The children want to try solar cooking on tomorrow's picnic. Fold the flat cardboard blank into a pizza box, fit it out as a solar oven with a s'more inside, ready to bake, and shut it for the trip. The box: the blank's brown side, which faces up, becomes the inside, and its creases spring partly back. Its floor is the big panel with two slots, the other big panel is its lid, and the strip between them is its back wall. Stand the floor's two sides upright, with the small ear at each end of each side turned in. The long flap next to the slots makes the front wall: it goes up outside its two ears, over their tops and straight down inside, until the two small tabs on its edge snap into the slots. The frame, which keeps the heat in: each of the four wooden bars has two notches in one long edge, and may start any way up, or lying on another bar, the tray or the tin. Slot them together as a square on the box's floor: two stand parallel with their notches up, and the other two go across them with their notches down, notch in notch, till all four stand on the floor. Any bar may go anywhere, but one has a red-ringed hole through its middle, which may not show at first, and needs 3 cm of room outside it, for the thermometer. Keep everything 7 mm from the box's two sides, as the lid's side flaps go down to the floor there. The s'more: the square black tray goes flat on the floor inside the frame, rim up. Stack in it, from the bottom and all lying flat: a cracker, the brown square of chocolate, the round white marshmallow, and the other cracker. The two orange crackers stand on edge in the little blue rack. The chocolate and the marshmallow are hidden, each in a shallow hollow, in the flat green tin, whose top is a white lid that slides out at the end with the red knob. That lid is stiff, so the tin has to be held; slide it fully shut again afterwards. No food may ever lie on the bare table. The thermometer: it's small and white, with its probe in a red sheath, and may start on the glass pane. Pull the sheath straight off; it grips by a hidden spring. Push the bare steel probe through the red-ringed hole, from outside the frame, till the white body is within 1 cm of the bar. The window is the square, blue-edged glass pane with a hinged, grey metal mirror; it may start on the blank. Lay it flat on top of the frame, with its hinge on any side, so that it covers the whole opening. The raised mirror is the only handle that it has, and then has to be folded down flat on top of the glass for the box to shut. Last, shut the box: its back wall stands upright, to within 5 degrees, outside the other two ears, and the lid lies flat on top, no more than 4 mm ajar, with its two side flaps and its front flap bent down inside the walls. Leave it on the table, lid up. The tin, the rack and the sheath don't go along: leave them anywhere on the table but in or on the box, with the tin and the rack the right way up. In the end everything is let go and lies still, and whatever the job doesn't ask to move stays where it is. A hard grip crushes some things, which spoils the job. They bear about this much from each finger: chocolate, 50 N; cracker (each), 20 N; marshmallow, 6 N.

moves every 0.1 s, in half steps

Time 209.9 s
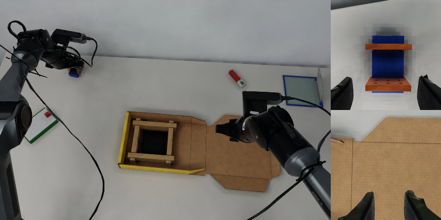C563 R546672323500594535600502495026 L417695393508595532598499478056

L504520504
L504514502
L504510500
L504508500
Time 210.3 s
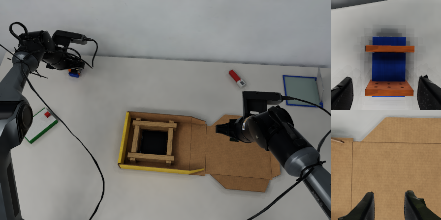C563 R546672323500594535600502495026 L417697393508594532598499479056

L504508500
L506506500
L506506500
L504506500
hold
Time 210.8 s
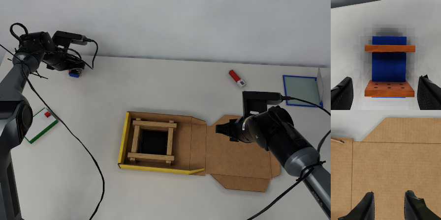C563 R546672323500594535600502495026 L417697393508594532598499479056

hold
hold
L502500500500500500495
L502500500500500500495
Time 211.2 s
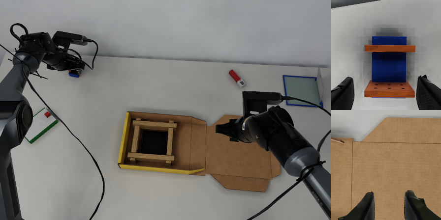C563 R546672323500594535600502495026 L417697393508594532598499478055

L500500500500500500494
L502500500500500500494
L502500500500500500494
L500500500500500500494
